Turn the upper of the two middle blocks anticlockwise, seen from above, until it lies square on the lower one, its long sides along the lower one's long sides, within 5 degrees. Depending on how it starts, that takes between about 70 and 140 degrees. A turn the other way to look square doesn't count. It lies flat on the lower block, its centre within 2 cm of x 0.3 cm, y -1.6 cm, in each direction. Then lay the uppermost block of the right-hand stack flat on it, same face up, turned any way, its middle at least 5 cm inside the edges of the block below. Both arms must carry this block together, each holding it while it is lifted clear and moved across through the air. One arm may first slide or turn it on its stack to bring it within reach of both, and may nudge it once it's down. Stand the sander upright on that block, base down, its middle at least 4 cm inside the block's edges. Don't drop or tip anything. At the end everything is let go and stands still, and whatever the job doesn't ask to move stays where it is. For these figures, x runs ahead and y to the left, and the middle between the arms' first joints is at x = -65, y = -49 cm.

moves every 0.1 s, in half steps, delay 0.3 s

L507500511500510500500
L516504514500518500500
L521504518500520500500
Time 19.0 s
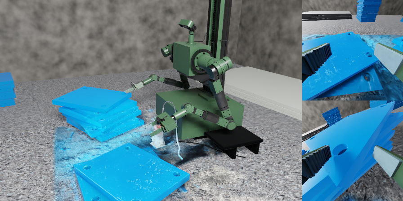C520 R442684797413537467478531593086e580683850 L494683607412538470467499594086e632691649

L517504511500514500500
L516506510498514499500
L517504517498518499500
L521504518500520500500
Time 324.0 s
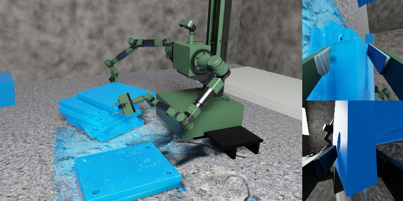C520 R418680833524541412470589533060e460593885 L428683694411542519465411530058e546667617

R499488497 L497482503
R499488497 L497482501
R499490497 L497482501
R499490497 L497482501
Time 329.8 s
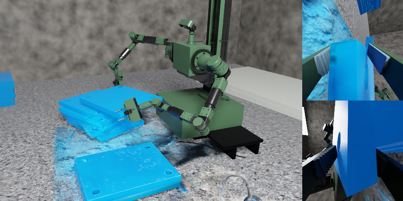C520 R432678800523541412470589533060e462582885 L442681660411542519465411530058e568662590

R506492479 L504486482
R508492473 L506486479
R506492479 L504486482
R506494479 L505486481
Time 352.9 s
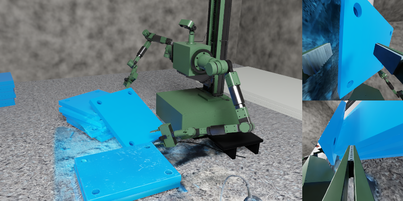C520 R447679810473545415435557551000e498582914 L502723662418538543467407518083e637672600

R507498498e517506506
hold
hold
hold
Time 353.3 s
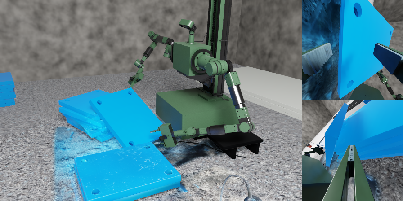C520 R453678809466545418432549555000e508585919 L502723662418538543467407518083e637672600

hold
R502500501e502500501
R504498499501496504500e506502502
R508498501503494510500e509504503
R515500501504490512500e515504506
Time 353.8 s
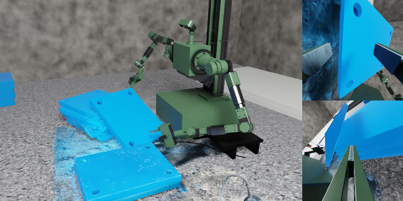C520 R453678809466545418432549555000e509586920 L502723662418538543467407518083e637672600

R517498500505488517500e519508507
R521500501508486520500e524510509
R525498501508484524500e529512508
R527500501509480529500e531514509
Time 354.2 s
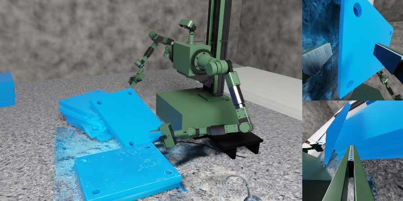C520 R455678809467545417425541552000e512587920 L502723662418538543467407518083e637672600

R528500500511478529500e533518510
R523496496510478536500e537522509
R529500496512476538500e535522509
R529502496512476538500e538526507
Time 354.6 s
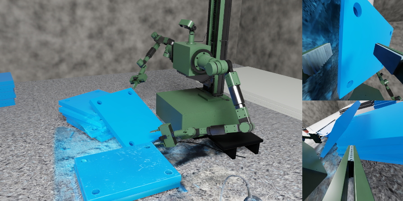C520 R461678809471545416412521542000e518590922 L502723662418538543467407518083e637672600

R530504494513474541500e542532507
R526504493514474543500e543536505
R525504490513474545500e541538504
R524504487513474547500e540540502
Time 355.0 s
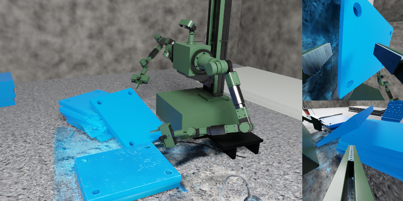C520 R466678808473544415404490525000e526595924 L502723662418538543467407518083e637672600

R520504486514474548500e540544500
R514502484514474550500e539546497
R511500481515476552500e536548496
R508500479516478550500e534550493
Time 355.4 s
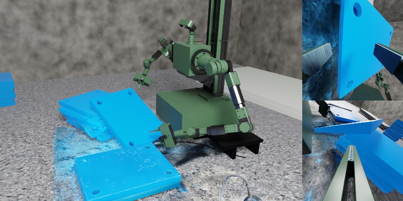C520 R471679806475545414410456503000e535603925 L502723662418538543467407518083e637672600

R504498478516478550500e533552491
R497494478513478552500e529554489
R496492475513480552500e526552488
R492490476514484550500e524552486
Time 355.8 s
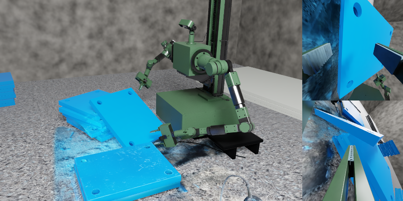C520 R473679802473545415434427482000e542613923 L502723662418538543467407518083e637672600

R490486475514484548500e521552484
R488482474513486545500e517550483
R487480476511488545500e515546482
R485478477512490543500e513544483
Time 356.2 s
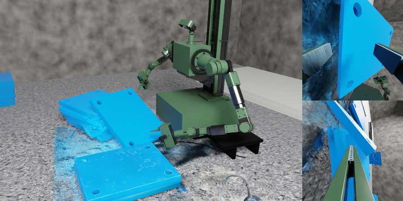C520 R472678798469544416464412468000e546623921 L502723662418538543467407518083e637672600

R485478477511492540500e511542483
R487476478510492538500e508538484
R487476483508494531500e506534485
R488478485507496528500e506530485
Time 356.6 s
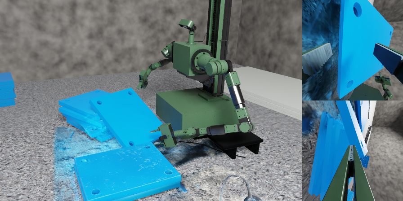C520 R469673793461540417500410456000e550633918 L502723662418538543467407518083e637672600

R490482486506496524500e505526487
R493484489506496519500e502520490
R495488492503498514500e501514492
R498494495502500507500e501508496
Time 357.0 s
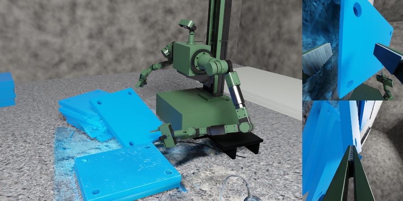C520 R466669790456536418520415452000e551639915 L502723662418538543467407518083e637672600

Re501504498
hold
hold
hold
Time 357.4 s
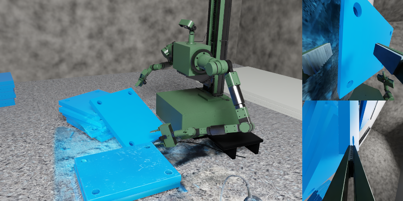C520 R466667789455535418526418450000e551641913 L502723662418538543467407518083e637672600

hold
R498504493500500500540
R495510490500500500540
R493510489500500500540
R496506492500500500538
R496506492500500500521
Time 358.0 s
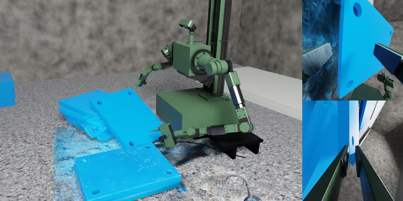C520 R466668787455535418527417450033e551643912 L502723662418538543467407518083e637672600

R496508492500500500505
R495506492
R496506494
R496506494
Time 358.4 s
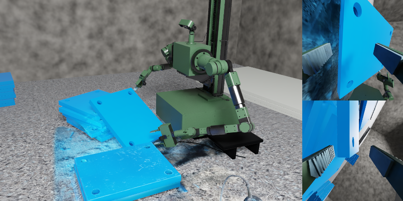C520 R465669786455535418526417450071e550647910 L502723662418538543467407518083e637672600

R498506495
R498504495
R498506495
R498506495
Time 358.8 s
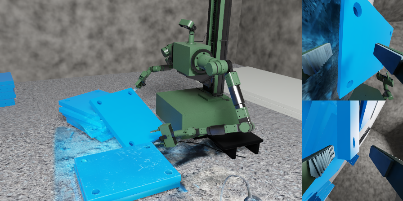C520 R464670785455535418526417450071e550650909 L502723662418538543467407518083e637672600

R498506495
R498506495
R496506494
R498504495
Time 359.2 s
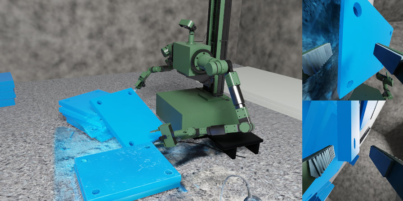C520 R464672784455535418526417450071e550652907 L502723662418538543467407518083e637672600

R498504495
R498506495
R497504497e493500502
Re494496504
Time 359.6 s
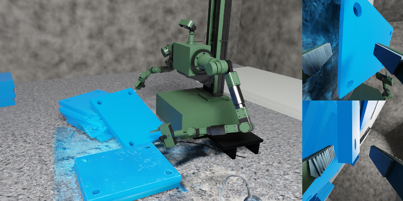C520 R463673783455535418526417450071e549654906 L502723662418538543467407518083e637672600

hold
hold
hold
Re514516486
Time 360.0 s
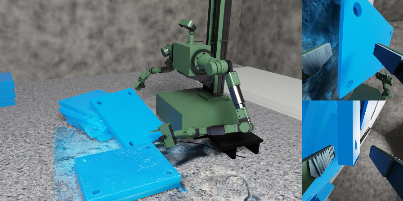C520 R463673782455535418526417450071e549655905 L502723662418538543467407518083e637672600

Re531534469
Re537542458
Re539544452
Re542548445
Re542552437
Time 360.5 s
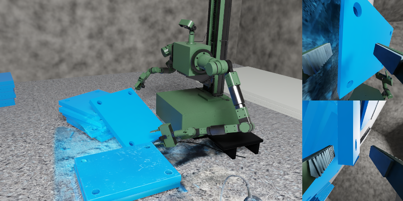C520 R462673782455535418526417450071e552659901 L502723662418538543467407518083e637672600

Re543552430
Re542552426
Re539552423
Re537552418
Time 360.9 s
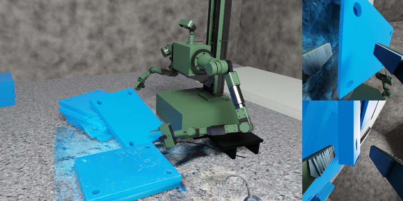C520 R462674782455535418526417450071e558666893 L502723662418538543467407518083e637672600

Re534550414
Re530548413
Re526546412
Re523544408
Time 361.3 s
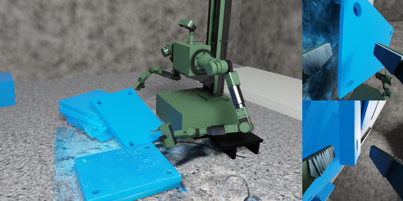C520 R462674782455536418526417450071e563674882 L502723662418538543467407518083e637672600

Re517540406
Re514538403
Re511536402
Re507532400
